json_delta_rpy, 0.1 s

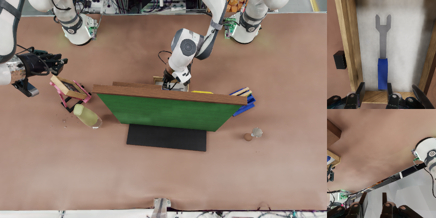R 426 -383 395, -64 35 -68, -57 -81 13, 26. L 366 16 59, -3 -29 -96, 100 -9 -1, 38. Camera 870 30 1042, -34 -1 -94, 0 100 -2

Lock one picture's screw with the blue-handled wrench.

{"left": {"position": {"x": 0.1, "y": -0.6, "z": -1.3}}}
